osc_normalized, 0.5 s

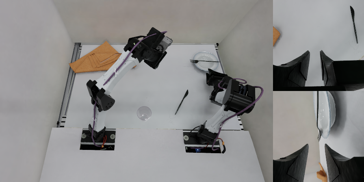R 416 -406 80, 96 -14 -26, -26 4 -97, 35. L 335 -26 269, 44 -44 -78, -70 -71 0, 26. Camera -173 49 929, 46 3 -89, 2 -100 -2

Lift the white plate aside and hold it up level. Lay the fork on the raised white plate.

[0.003, 0.001, 0.002, 0.003, -0.004, 0.001, 0.26, 0.000, 0.000, 0.000, 0.000, 0.000, 0.000, 0.43]
